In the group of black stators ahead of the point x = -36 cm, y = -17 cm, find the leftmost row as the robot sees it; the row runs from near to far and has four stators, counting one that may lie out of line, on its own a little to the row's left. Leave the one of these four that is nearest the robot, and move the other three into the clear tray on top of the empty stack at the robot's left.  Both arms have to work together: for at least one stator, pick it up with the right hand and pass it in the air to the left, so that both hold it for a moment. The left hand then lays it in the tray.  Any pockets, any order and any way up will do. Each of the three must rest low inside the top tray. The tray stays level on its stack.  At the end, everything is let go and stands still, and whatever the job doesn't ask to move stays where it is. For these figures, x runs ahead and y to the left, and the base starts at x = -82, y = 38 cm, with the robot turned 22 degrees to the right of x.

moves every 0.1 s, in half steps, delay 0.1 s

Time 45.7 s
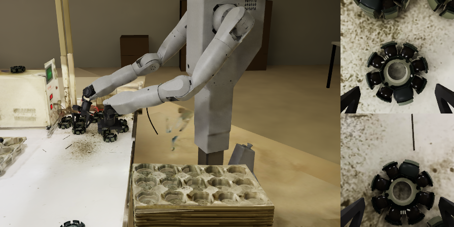C520 R358707753478583449409500541089e468619799 L410706720490591540597499525089e516623672 E500563

R494504493 L498504510
R494504493 L498504510
R493506491 L496506509
R495506491 L497506507e490488502
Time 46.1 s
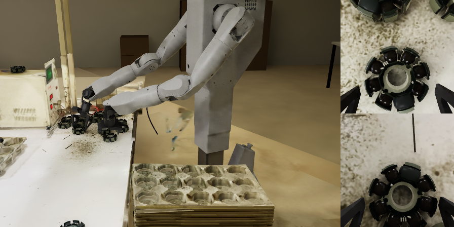C520 R357709752478583449409500541089e467618796 L410707722490591540597499525089e515622674 E500563

R495504491 L498504510e490488502
R493504491 L495502507
R494504493 L494502504
R493502491 L496504509
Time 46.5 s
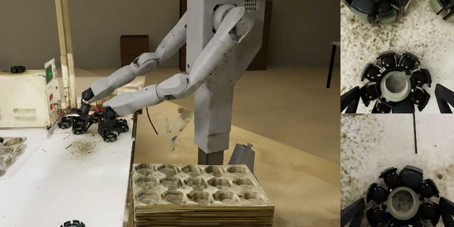C520 R357712751478583449409501541089e465617792 L410710723491592539597499525089e513621676 E500563

R493502491 L496504514
R494500493 L497502512
R497496497499500502477 L497500512
R497496501499500502477 L496502509
